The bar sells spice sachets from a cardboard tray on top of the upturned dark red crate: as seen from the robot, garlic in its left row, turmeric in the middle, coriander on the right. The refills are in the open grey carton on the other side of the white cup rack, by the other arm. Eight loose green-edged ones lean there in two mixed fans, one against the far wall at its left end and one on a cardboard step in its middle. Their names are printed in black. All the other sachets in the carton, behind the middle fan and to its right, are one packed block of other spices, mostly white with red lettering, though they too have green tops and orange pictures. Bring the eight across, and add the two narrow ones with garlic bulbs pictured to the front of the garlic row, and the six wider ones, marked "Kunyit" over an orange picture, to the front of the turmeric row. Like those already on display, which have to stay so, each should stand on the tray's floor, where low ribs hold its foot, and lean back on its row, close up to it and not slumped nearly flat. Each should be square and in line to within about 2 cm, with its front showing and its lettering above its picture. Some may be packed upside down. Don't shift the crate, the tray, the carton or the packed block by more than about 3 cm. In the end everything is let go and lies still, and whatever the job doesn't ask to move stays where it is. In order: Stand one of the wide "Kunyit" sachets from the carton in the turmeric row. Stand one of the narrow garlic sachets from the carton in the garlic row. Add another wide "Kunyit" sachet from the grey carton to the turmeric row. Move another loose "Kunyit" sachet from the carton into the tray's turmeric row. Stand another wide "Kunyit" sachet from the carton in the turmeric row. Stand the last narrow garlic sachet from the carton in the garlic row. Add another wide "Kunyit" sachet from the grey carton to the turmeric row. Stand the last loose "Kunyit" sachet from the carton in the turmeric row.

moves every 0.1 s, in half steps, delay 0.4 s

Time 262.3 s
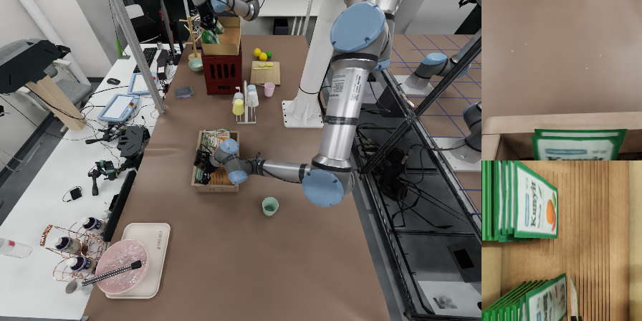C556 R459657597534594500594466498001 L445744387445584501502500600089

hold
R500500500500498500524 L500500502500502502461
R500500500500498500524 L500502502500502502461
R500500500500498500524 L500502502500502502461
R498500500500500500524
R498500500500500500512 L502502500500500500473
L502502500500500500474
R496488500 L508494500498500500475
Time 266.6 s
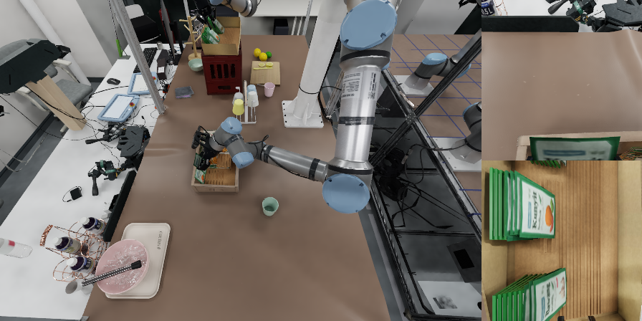C556 R457647596535594499594465498025 L448712388444583501503500600075

R500496502 L502490498
R500496500 L502490498
L502490498
R500496500 L502490498
L502492498
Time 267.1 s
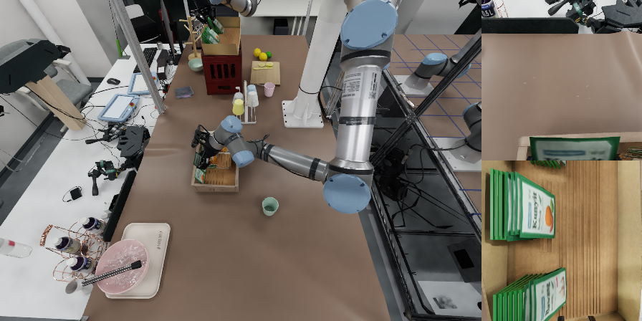C556 R457647596535594499594465498025 L449710388444583501503500600075

L502492498
L500492498
L500490498
L500492498
L500494500
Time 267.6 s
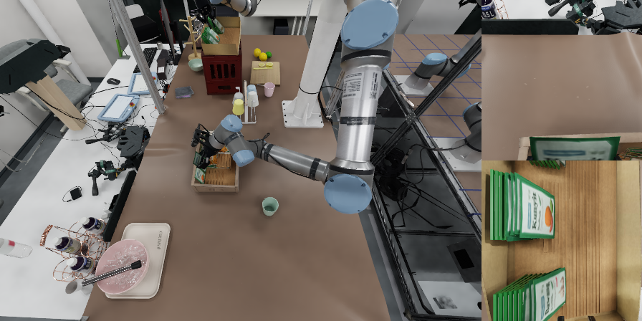C556 R457647596535594499594465498025 L449709388444583501503500600075

hold
hold
hold
hold
L493496520
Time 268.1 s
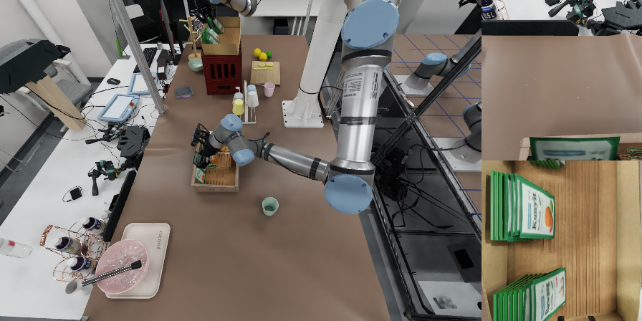C556 R457646597535594499594465498025 L449708388444583501502500600075

L473484581498506506490
L450466674497514516490
L435440784495522526490
L446446752495520524490
L464456693497514518490
L476434753497518524490
L486446697499512518490
L502406802499520528490
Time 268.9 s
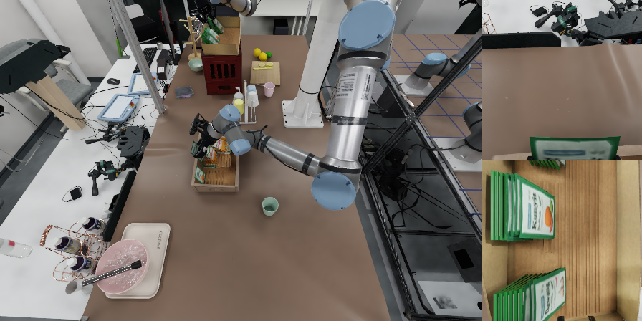C556 R457646597535594499594465498025 L442703410439579503508502600075

L508422742501516522490
L536376827503520532490
L536400753505514524490
L532422689503510518490
L562382740507512524490
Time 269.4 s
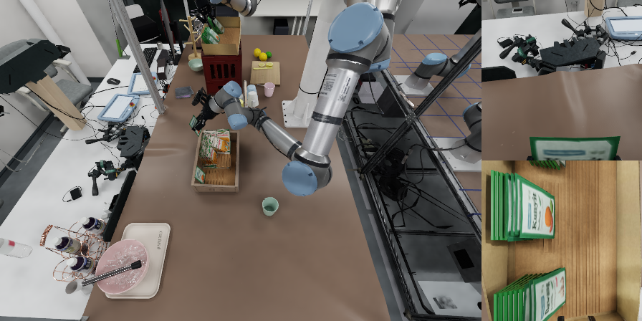C556 R457646597535594499594465498024 L439693446430571508516505599075

L552406684507510520490
L590352751511514528490
L576380696509510522490
L605340725513512526490
L583376665511508518490
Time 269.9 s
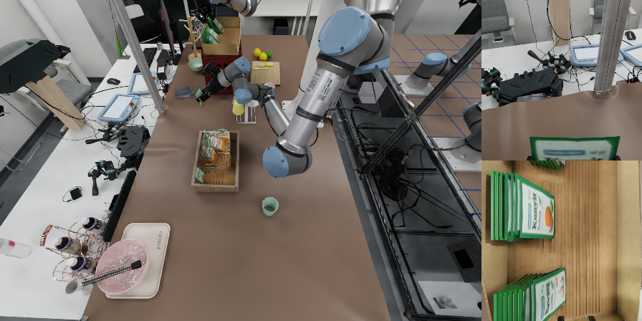C556 R457646597535594499594465498024 L445678482423562514523506597075

L600352675513508520490
L601350657515506520490
L590368631513504516490
L567402592510504512490
L542440555506502508490
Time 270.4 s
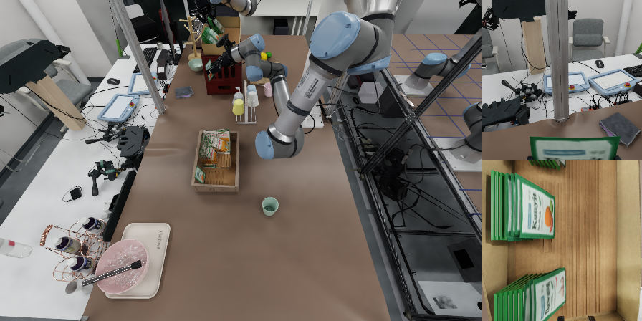C556 R457646597535594499594465498024 L456659511418552521527504596075

L523468529
L512486514
L506494508
L504498504
hold
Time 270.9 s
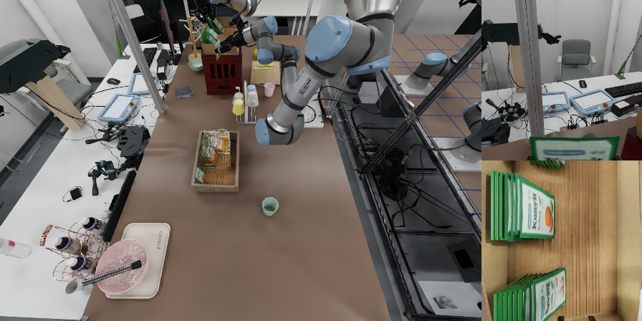C556 R457646597535594499594465498024 L468642528414545526529500596075

R500498494
R501496474502502504500
R502492446506504508500
R505486410510506512500
R510480376515508518500
R515472343515512524500
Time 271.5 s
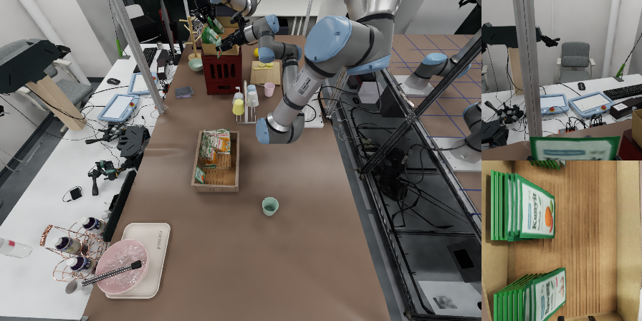C556 R457646596534594499594466498024 L469641529414544526529500596075

R522466317515516528500
R530458297511518532500
R537452285507522534500
R545444282503524534500
R551440286497524534500
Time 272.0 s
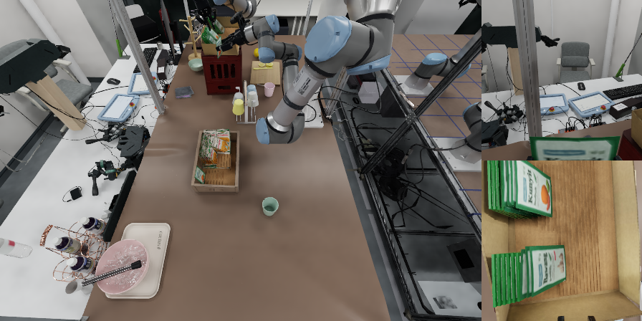C556 R458644583528596504596472492024 L469641529414544526529500596075

R556438300495524532500
R554440322491522528500
R549448352491520522500
R539460391491514516500
R526472429494510510500
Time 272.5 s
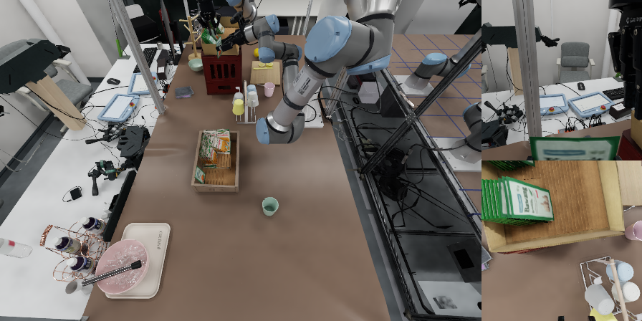C556 R463637551512599505597489480024 L469641529414544527529500596075

R517482457496506506500
R509490478
R506494488
R504496494
R502498496
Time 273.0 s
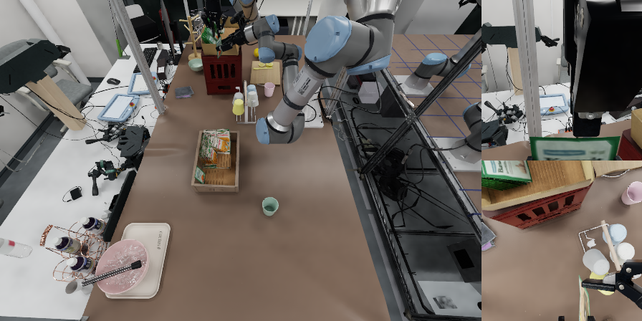C556 R469630531501600501596499471024 L469641529414544527529500596075

hold
hold
R500512500
R500522500
R500530500
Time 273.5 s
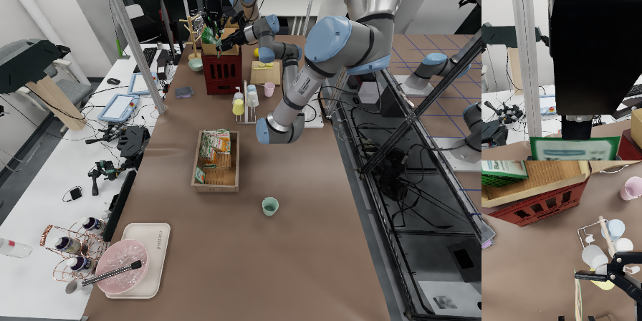C556 R470629529500600500595500470024 L469641529414544527529500596075

R498538502
R498538504
R498536504
R498526504
R500518504
R500512502500500500475
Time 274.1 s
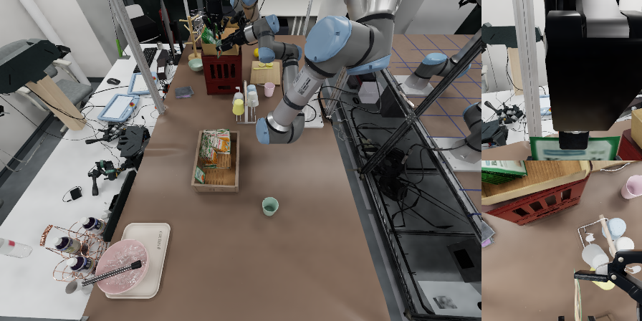C556 R470632529500600500596500471024 L469641529414544526529500596075

R500508502500500500475
R498506502500500500475
R498506504
R498504504500500500487
R494504508
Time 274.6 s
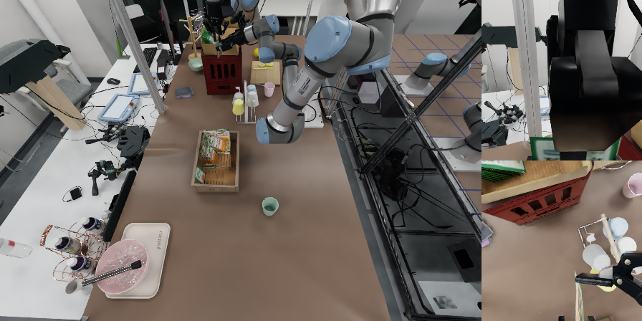C556 R470635529500600500596500471024 L469641529414544526529500596075

R494504508 L502500502500500498514
R494504508 L502500502500500498514
R494504508 L502500502500500498514
R494504508 L502500502500500500514
R490492508 L504492502500500500513
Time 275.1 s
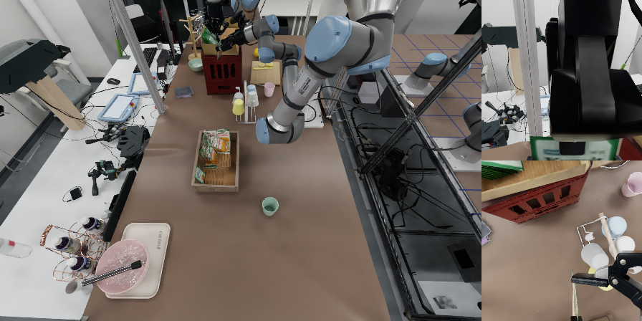C556 R471635528500600499596499471001 L469641529414544526529500596075

R490480506 L506484500
R488468506 L510478500
R488458504 L512474498
R488454504 L512470498
R492462504 L510476498
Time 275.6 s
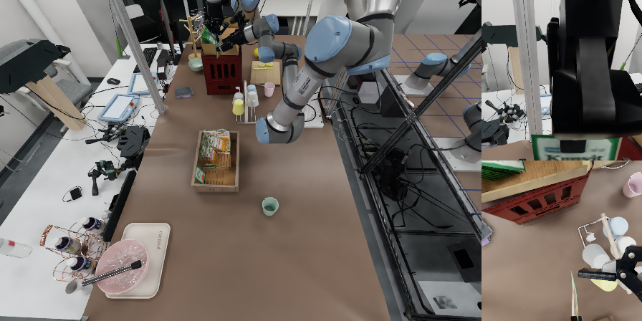C556 R470635529500600500596500471001 L469641529414544526529500596089

R494474502 L508484500
R496484502 L506490500
R498492502 L504494502
R498496500 L502496502
hold
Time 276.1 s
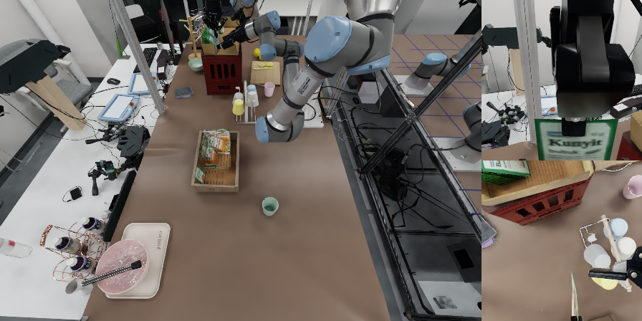C556 R469630529500600500596500471001 L470637529414544526529500596089

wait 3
R496500508502498498499
R489506528504496496499
R478514559506494494499
R463522597508490490499
R452532640512488486499
R444536678511484482499
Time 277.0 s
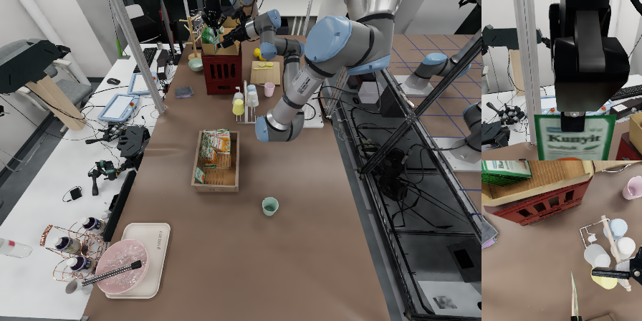C556 R468629530500600500596500471001 L470636529414544526529500596089

R441538710511482478499
R444538736509480474499
R448536754505480472499
R464526699503486478499
R473522705499486476499
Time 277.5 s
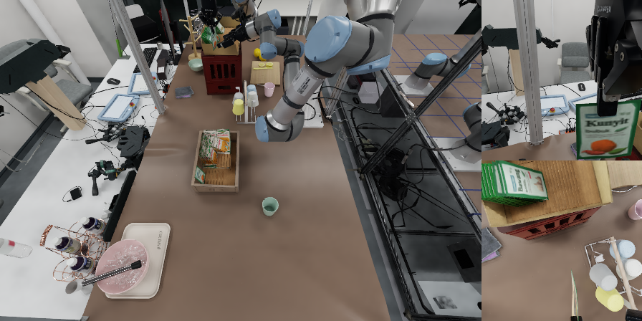C556 R463632545505600505597496476001 L470636529414544526529500596089

R481518711495486476499
R487516727491486474499
R495514732487486474499
R503510726485488476499
R511508706483490479499
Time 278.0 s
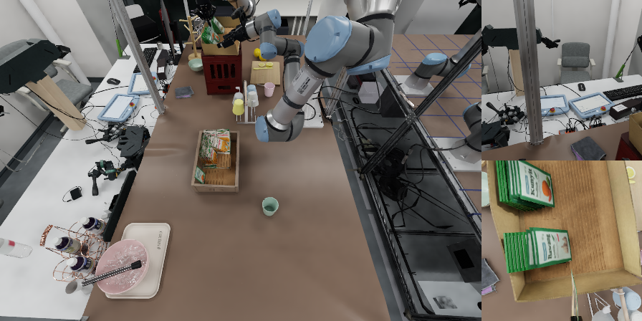C556 R456636578517598509598484485001 L471636529414544526529500596089

R516504680483492483499
R517504646486494486499
R515502608488494490499
R510502570492496492499
R507502540494498496499
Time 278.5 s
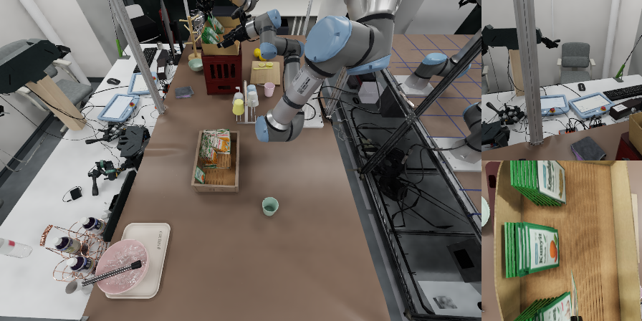C556 R455638611529596504596471494001 L471636529414544526529500596089

R505502522
R502502512
R502502506
R502502504
R502502504
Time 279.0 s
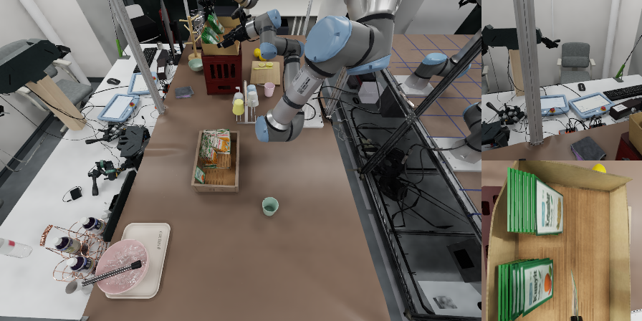C556 R456638626534594500594466498001 L471636529414544526529500596089

R502502504
hold
hold
hold
hold
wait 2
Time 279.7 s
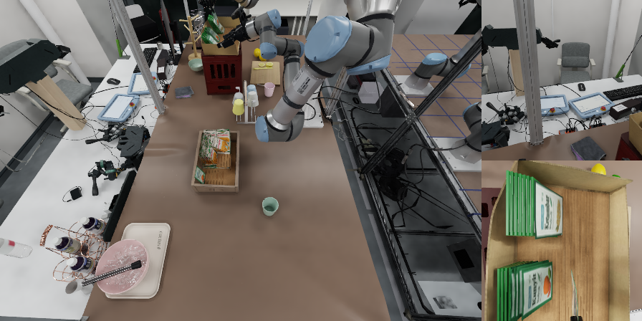C556 R457638627534594499594466498001 L471636529414544526529500596089

L496512492
L481544475498500496500
L460592441496498492500
L435648396494496488500
L413700343491492482500
L426670362493492484500
L416698313493490482500
L439648352496492486500
L431680292493488482500
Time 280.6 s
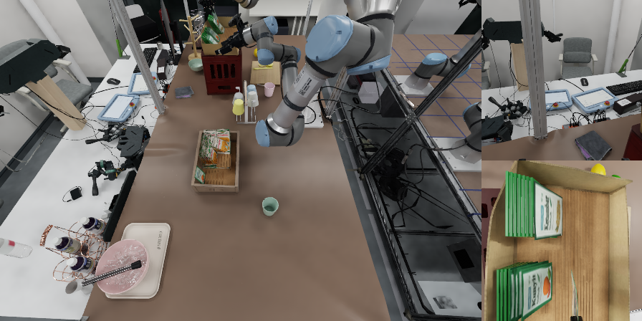C556 R457638627534594499594466498001 L466646523415547525529501596089

L451636333496492486500
L446670264493488480500
L462628311495490484500
L466656239495486480500
L477618295497488484500
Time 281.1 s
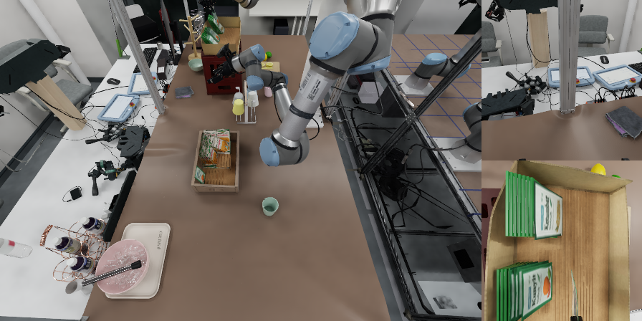C556 R457638627534594499594466498001 L455673498419555520524502597089

L487638224497484480500
L495604284497488484500
L511618222497484480500
L513586285499488484500
L534594235499484480500
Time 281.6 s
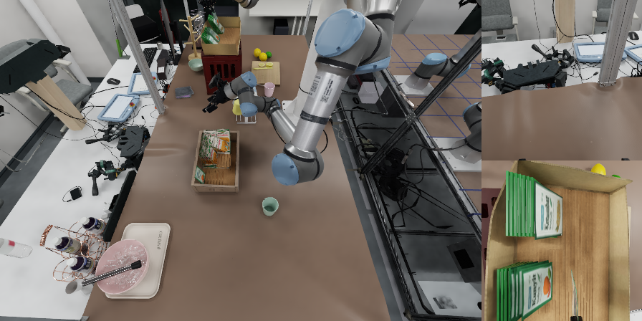C556 R457638627534594499594466498001 L449696462423563513518502598089

L530568299500488486500
L548572262501484484500
L562566252501484482500
L554550302502486486500
L558542314502488486500
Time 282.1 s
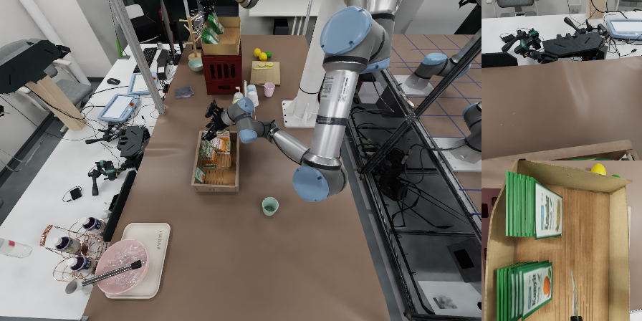C556 R457638627534594499594466498001 L450710429428569508512501599089

L548530358502490490500
L535520403500494494500
L522514439
L513508468
L505504482
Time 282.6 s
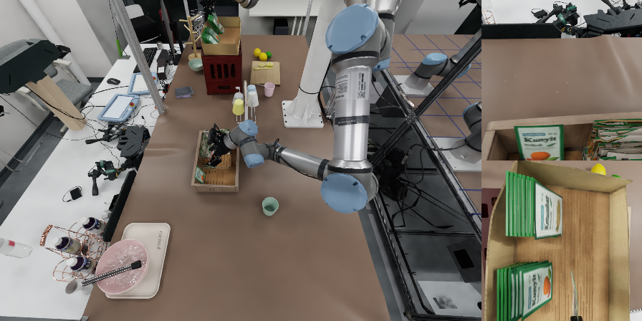C556 R457638627534594499594466498001 L458719395434575503504500600089

L504502490
L502502494
L502502496
hold
hold
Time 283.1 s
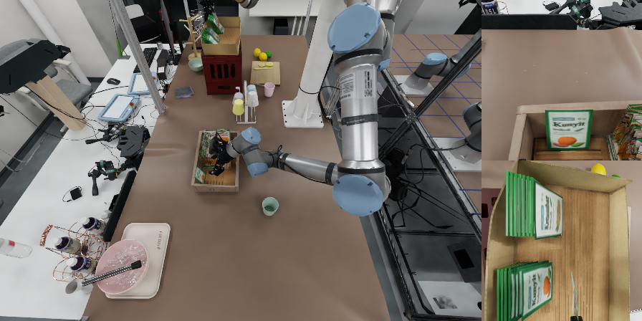C556 R457638627534594499594466498001 L461721388435576502503500600089

R500508500 L492510498
R502516500 L484520501
R502522500 L476528503
R502528500 L470532505500500502500
R502530500 L466534505
R502530500 L466534505500500504500
R502526500 L472528505
R504526500 L472530505
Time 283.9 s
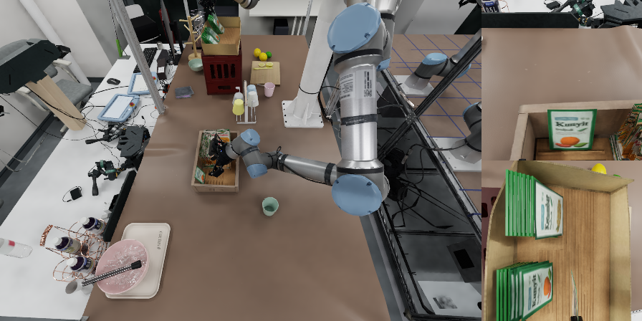C556 R457640627534594499594466498001 L459723387435576501502500600089

R504526500 L472530505
R504528500 L468532505500498504500
R504528500 L468534505
R502528500 L466534507
R502528500 L468534507
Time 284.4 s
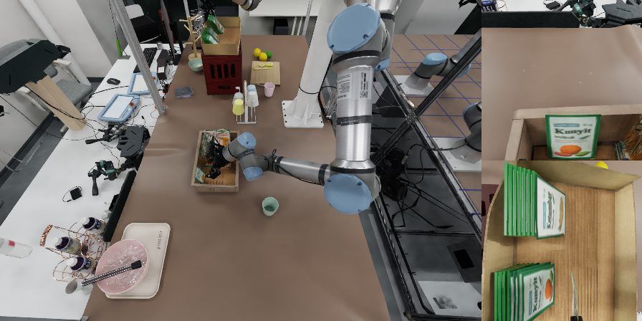C556 R457644627534594499594466498001 L455728387434575501502500600089

R502526500 L472530507
R500526500 L474528505
R500528500 L476524505
R498528500 L478522503
R498528500 L480520503
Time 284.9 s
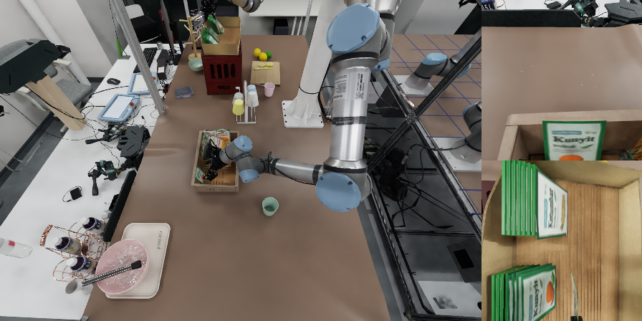C556 R458648627534594499594466498001 L450733388433574501501500600089

R498526500 L480518503
R498524500 L482516503
R498522500 L484514503
R498520500 L486512502
R498518500 L486512502
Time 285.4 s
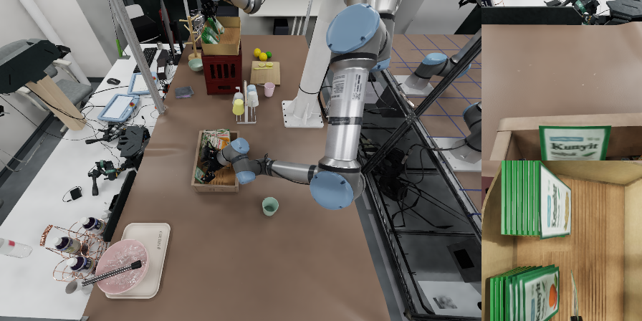C556 R458652627534594499594466498001 L447737388433574501501500600089

R498516500 L488510502
R498514500 L488508502
R498514500 L490508502
R498512500 L490506502
R498512500 L490506502
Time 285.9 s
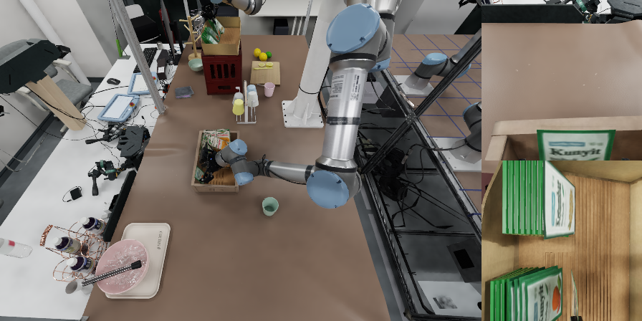C556 R457655627534594499594466498001 L445739388433574501501500600089

R498510502 L492504502
R498510502 L492504502
R498510502 L492504502
R500510500 L492504502
R500510500 L492504502
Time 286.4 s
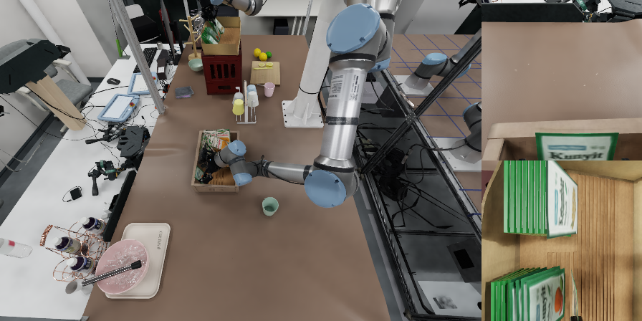C556 R457656627534594499594466498001 L444740388433574501501500600089

R500510500 L492504502
R498510500 L492504502
R498510500 L492504502
R498510500 L492504502
R500508502 L494504502
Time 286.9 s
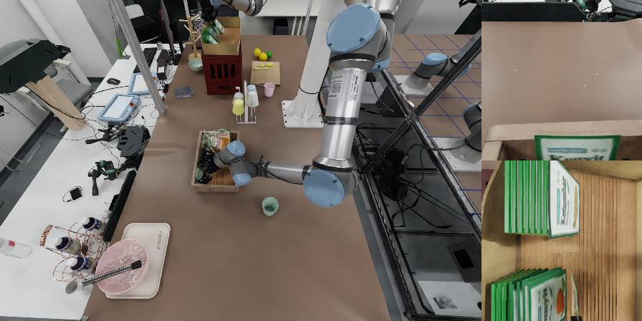C556 R457658627534594499594466498001 L443741388433574501501500600089

R500506502 L496502502
R500504502 L496500502
hold
hold
hold
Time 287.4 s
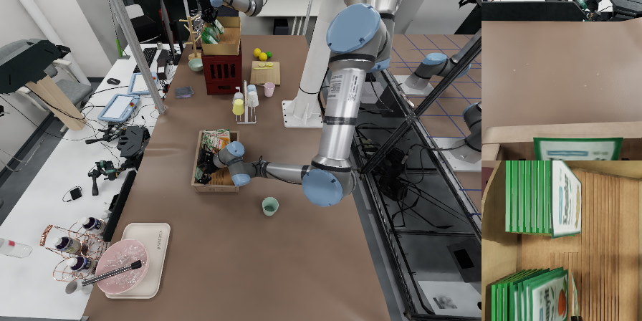C556 R457659627534594499594466498001 L442742388433574501501500600089

hold
R500500500500500500524 L498500502500500502461
R500500500500500500524 L498500502500500502460
R500500500502500500524 L500500502500500502461
R500500500502500500524
R500500500500500500512 L502502502500500500472
L502502502500500500474
